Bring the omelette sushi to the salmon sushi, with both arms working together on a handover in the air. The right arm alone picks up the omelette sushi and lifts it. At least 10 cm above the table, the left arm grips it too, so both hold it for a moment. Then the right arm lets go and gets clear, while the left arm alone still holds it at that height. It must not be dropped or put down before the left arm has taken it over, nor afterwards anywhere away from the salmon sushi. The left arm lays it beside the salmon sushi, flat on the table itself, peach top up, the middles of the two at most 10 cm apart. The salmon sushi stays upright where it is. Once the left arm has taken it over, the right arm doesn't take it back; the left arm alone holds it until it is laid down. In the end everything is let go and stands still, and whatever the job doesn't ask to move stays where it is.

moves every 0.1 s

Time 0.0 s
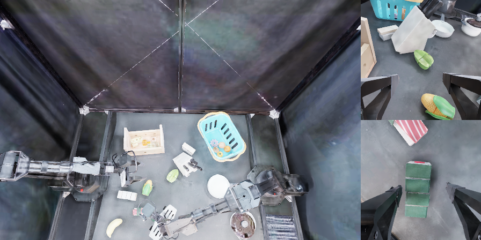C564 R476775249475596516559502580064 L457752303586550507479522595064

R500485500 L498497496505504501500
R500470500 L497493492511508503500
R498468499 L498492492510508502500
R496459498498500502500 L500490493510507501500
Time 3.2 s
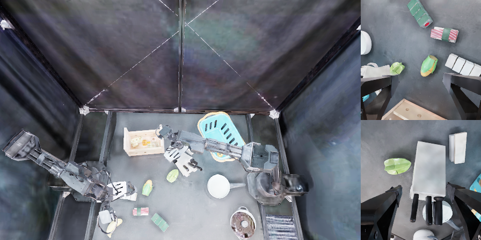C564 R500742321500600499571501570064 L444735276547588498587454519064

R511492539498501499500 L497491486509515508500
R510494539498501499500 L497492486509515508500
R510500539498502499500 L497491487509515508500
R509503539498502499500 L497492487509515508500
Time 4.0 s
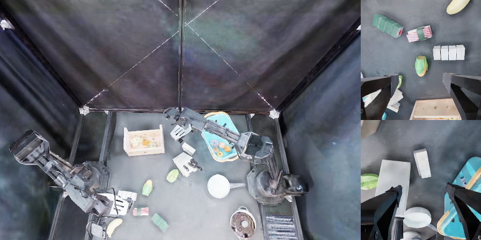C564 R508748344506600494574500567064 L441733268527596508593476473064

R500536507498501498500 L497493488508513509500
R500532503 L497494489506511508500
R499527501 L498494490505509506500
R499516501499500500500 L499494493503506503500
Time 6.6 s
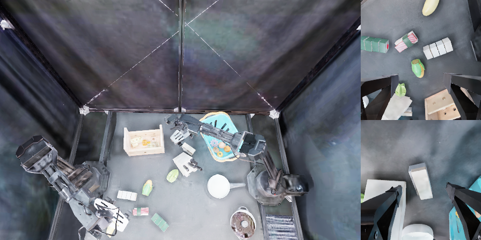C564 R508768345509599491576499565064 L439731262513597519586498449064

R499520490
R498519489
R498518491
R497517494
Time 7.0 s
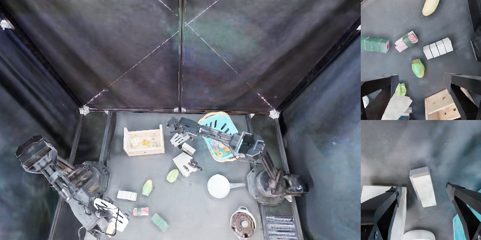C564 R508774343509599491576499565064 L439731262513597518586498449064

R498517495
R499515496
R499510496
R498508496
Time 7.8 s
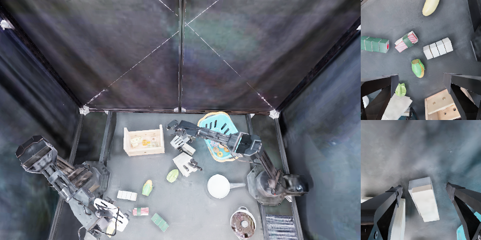C564 R508781343509599491576499565064 L439731262513597518586498449064

R499506496
R499503496
R498501496
R499501496
R499500496
R498500496
R498500496
R498500496
R498500496
R498500496
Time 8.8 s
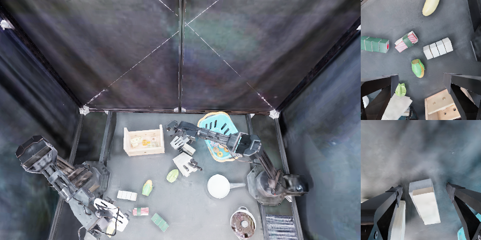C564 R508782343509599491576499565064 L439731262513597518586498449064

R498500497
hold
hold
hold
hold
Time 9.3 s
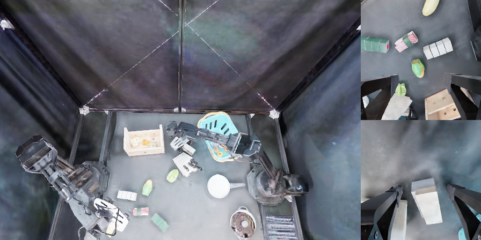C564 R507783342510599491576499565064 L439731262513597518586498449064

R500500500500499500460
R500500500500500500460
R500500500500500500460
R500499500500500500465
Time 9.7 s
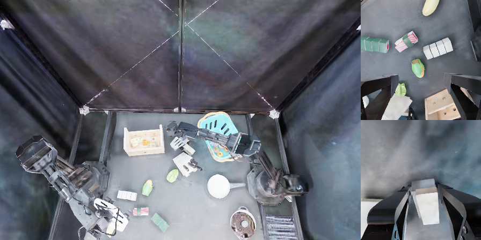C564 R508783342510599491576498565035 L439731262513597518586498449064

R500499500500500500466
R500499500500500500466
R500484500
R500469500
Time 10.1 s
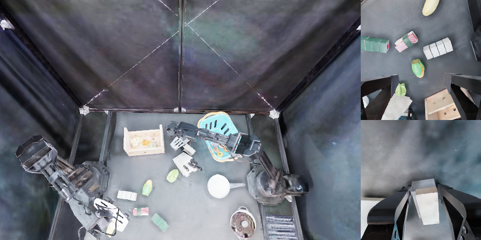C564 R508782342512599490576498565035 L439731262513597518586498449064

R498470501
R495461503501500503490
R495455503501500503490
R496449502501500503490
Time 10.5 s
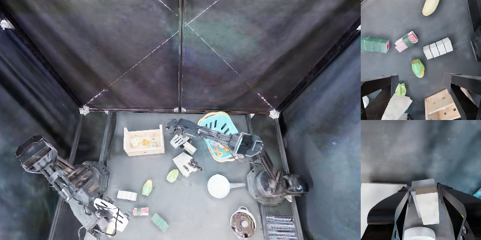C564 R509772341513599489575497566035 L439731262513597518586498449064

R496446503502500504490
R496446502502501504490
R497447502502501503490
R494448498502507503490
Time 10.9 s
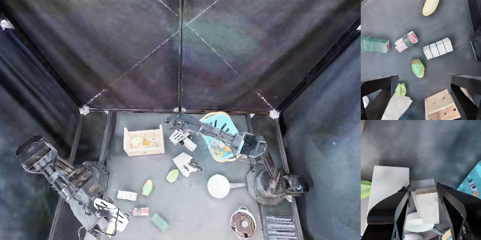C564 R508758342512599490577497564035 L439731262513597518586498449064

R492447494502513503490
R492454493502512503490
R487461486502512504490
R482466480502514504490
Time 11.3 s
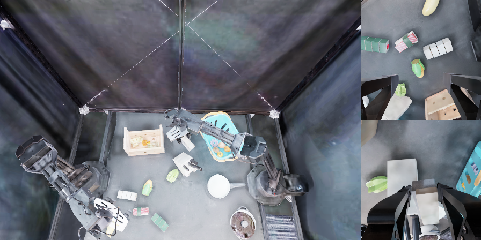C564 R505746339510599490587496550035 L439731262513597518586498449064

R478473474502515503490
R476482470501515503490
R475492469500515502490 L511502498
R475496469501515502490 L522505497
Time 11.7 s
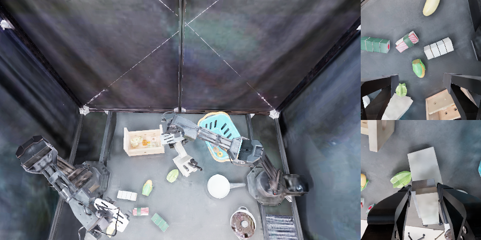C564 R496741328507599490595497531035 L440731262513597518585498448064

R478498468500515501490 L529507496
R479497467500514501490 L532508496
R483499465500515501490 L532508496
R486499464501515501490 L533508496
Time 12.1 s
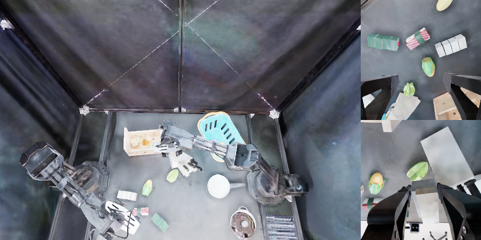C564 R489742317505599490599496511035 L450733260513597518585498448064

R492499464501515502490 L533507496
R498500462500515502490 L533507496
R504496462500515502490 L533507497
R508493463500515503490 L533507497
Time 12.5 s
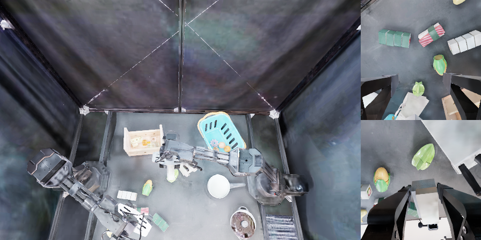C564 R488745303504599490599495490035 L461736258513597518585499448064

R511494463500515502490 L533507497
R512494464500515503490 L532506497
R512496463500515502490 L533506497
R512496464500515502490 L533506498
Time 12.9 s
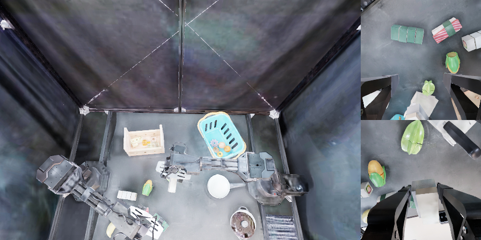C564 R492745290501599490595496470035 L471738255513597518585499448064

R512496466499514502490 L530505499
R511497471499512502490 L526505499
R508496477500509502490 L522504499
R505496486500505501490 L514502501
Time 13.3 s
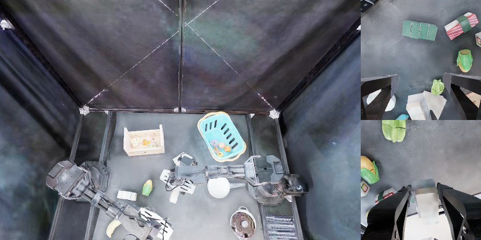C564 R495746280499599490590496457034 L479740254513597518586498448064

R505495489500504501490 L512501502
R505496491500505501490 L512500502
R505495490500505502490 L512500502
R504496490500504502490 L510500502
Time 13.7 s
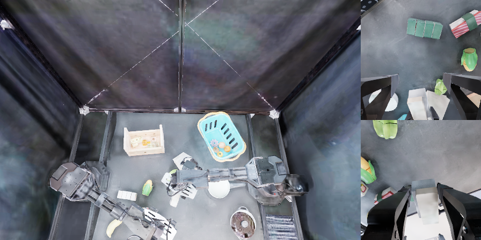C564 R496746277499599490587496451034 L482740254513597518586499448064

R504496492500503501490 L509500502
R503495493500503501490 L509500502
R504496493500504501490 L509500502
R503496493500503501490 L509500502
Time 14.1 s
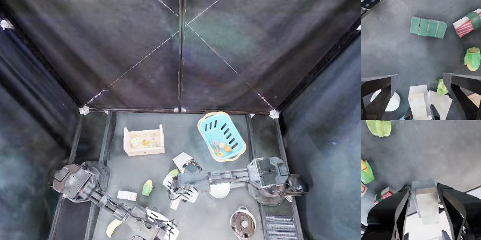C564 R497747274498599490585496447034 L485741253513597519586499448064

R503495496 L506499503
R502495499 L504499503
R501495501 L503499503
R501495501 L503498504
R501495501 L503498503
R501495501 L503498504
R501495501 L503498504
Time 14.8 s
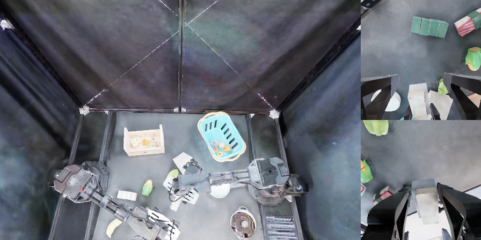C564 R498747273498599490585496447034 L485741253513597519586499448064

R501495501 L503498504
R501496501 L503498504
R501498500 L503498504
L502499502
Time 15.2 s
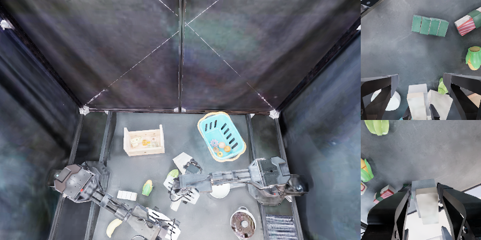C564 R498746273497599490585497447034 L486741254513597518586498449064

hold
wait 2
L506502506500496500500
L511503512500493500500
L513504516500491500500
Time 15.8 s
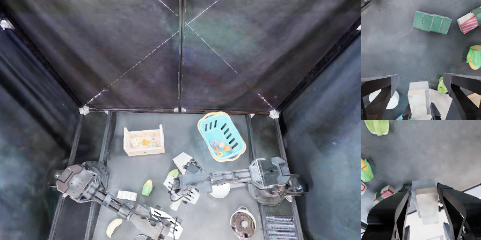C564 R498746273497599490585497447034 L488741256512597519588498452064

L512503516500491500500
L509502513500493499500
L505501507500496499500
L503501506
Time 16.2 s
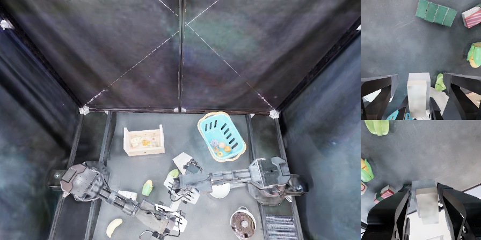C564 R498746273497599490584497447034 L491742260511597520591498458064

L503501506
L505501507
L505502508
L505501508
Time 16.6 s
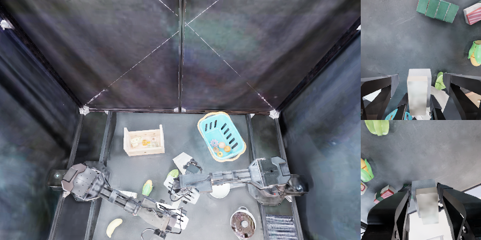C564 R498746273497599490584497447034 L492743262511597520591498459064

L504500506
L502500504
hold
hold
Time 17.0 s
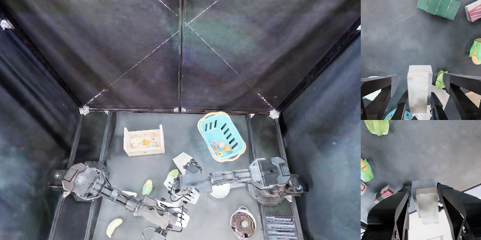C564 R498746273497599490585497447034 L493743263511597520591498459064

hold
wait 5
L499500500500499500460
L500499500500499500460
L500499500500500500460
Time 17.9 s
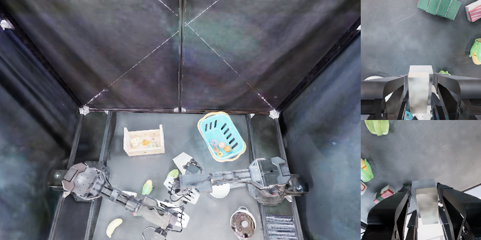C564 R498746273497599490585497447034 L493743263511597520591498459033

L500500500500500500467
L500499500500499500467
L500499500500499500467
hold
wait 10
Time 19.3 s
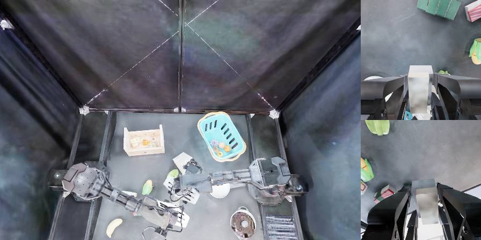C564 R498745273497599490585497447034 L493743263511597520591498460033

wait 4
R500500501500501500530
R500500501499501500530
R500499501500500500525
R501499501500499500506
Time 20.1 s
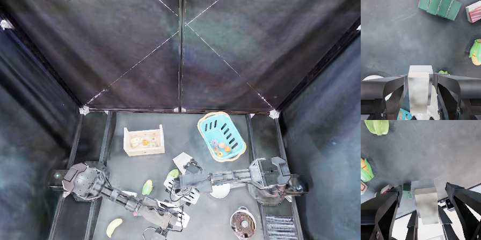C564 R498745273497599490584497446062 L493742263511597520592498461033

R506493511
R511486520
R516483526
R518482527
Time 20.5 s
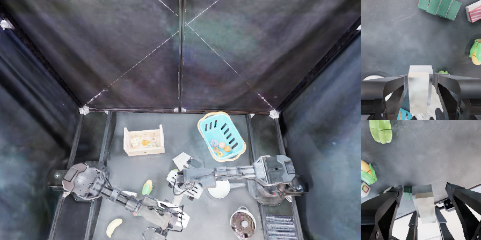C564 R502741279497599490585497447062 L493742263511597520592498460033

R524486521
R528489515
R532494509 L489504495499507501490
R533497505 L479507491499513501490
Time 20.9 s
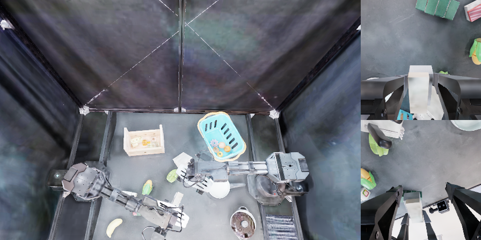C564 R512737283497599490584497446062 L492744263511597520590499456033

R534500502 L469507486499517501490
R534500501 L465504481498519500490
R534501501 L462505480498520500490
R533501500 L463506482498520500490
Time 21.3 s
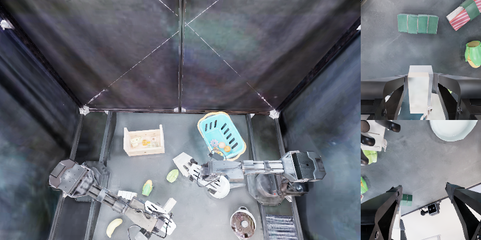C564 R523736284496599490584497446062 L483747259513598516580499439033

R521502500 L463507483499520500490
R509504501 L462508483499520500490
R502506501 L462510483499520500490
R500505500 L462510483499520500490
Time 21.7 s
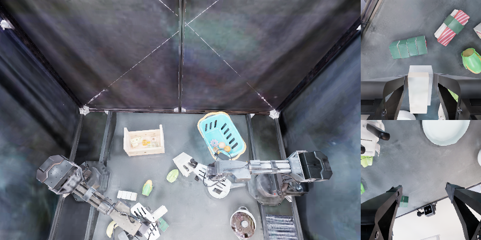C564 R528735284496599490584498446062 L470750252517598511560498420033

R499504500 L462510484500520500490
R499505500 L462511484500521500490
R499505500 L462512484500521500490
R499504501 L463513485500520499490
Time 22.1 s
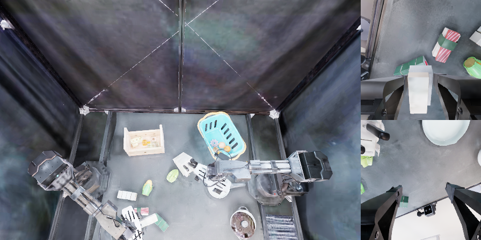C564 R528735284496599490584498446062 L458753246520598506538498407033

R499504501 L474510491500513500490
R499504500 L477511493501512500490
R499504500 L479513494501511500490
R499504501 L478514493501512499490
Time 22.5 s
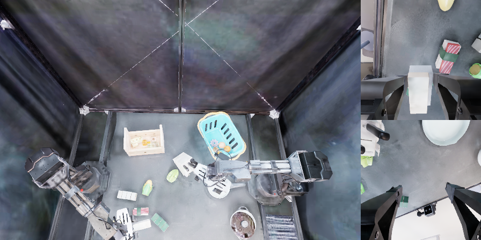C564 R528735284496599490584498446062 L451757243521598502524497403033

R499504501 L484510495501509500490
R499504500 L488511498501507500490
R499504500 L490513500501506500490
R499504501 L491513500501506500490
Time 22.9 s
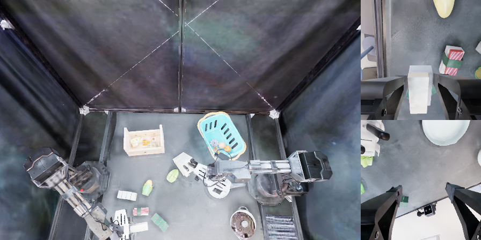C564 R528735284496599490584498446062 L448760242523597501516497401033

R499504501 L491512499501505500490
R499504500 L491512500501505500490
R499504500 L491513500502505501490
R499504501 L491513500502505501490
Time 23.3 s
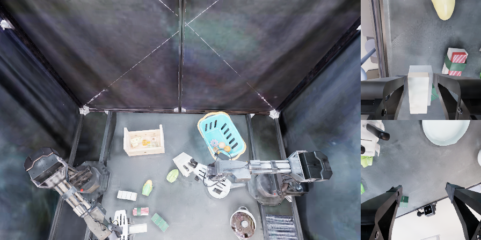C564 R528735284496599490584498446062 L447762241524597499511497401033

R499504501 L492512501502504501490
R499504500 L493510501502503501490
R499504500 L494509503
R499504501 L494508503
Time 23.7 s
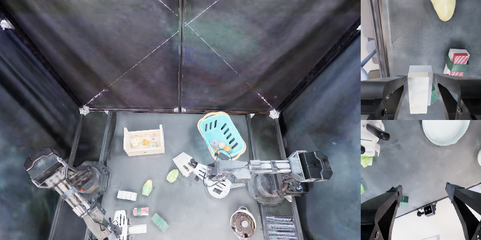C564 R528735284496599490584498446062 L447763240524597499509496400033

R499504501 L494508503
R499504500 L494508503
R499504500 L494508503
R499504501 L494508503
R499504500 L494507502
R499504500 L494507502
R499504500 L495506502
R499504500 L496506502
R499504500 L496506502
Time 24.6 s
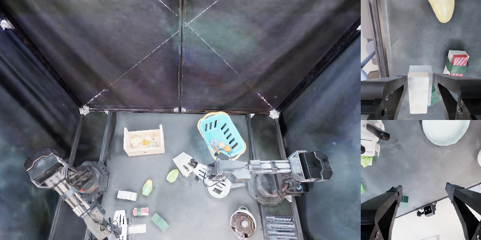C564 R528735284496599490585498447062 L446763241524597499508497400033

R499504500 L496506502
R500503500 L496506502
R500502500 L496505502
L496505502
L496505502
L496505502
L496505502
L496505502
L496505502
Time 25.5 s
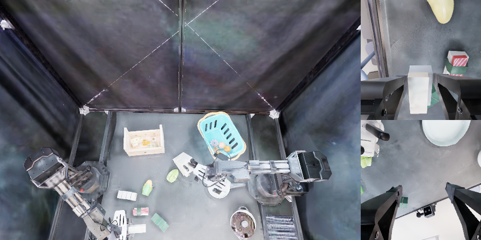C564 R528736284497599490585497447062 L446764241524597499508498400033

L497504502
L499503501
hold
hold
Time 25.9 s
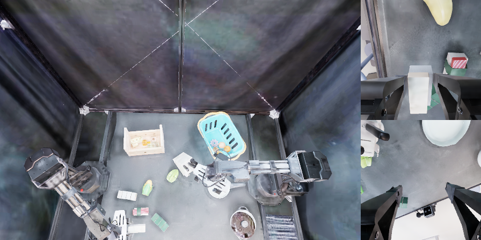C564 R528736284497599490585497447062 L445765241523597500508498400033

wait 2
L499512500
L498523500
L499518499
L499517499
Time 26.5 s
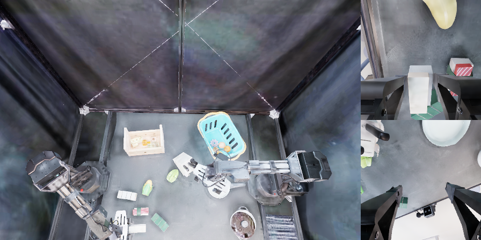C564 R528736284497599490585497447062 L445770241523597500507499400033

L499518500
L499518499
L499512500
L499510500
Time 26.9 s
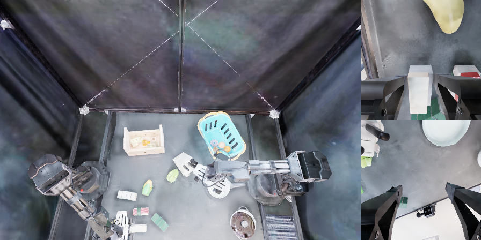C564 R528736284497599490585497447062 L445776241523597500507499400033

L500509500
L500509500
L500507500
L499508501
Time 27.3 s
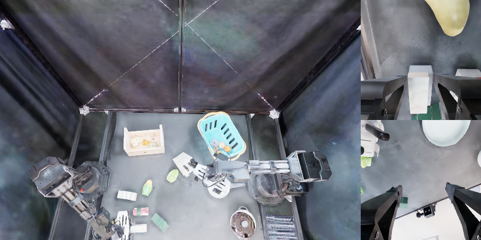C564 R528736284497599490585497447062 L445779241523597500507499400033

L499508501
L500508500
L499507501
L498506501
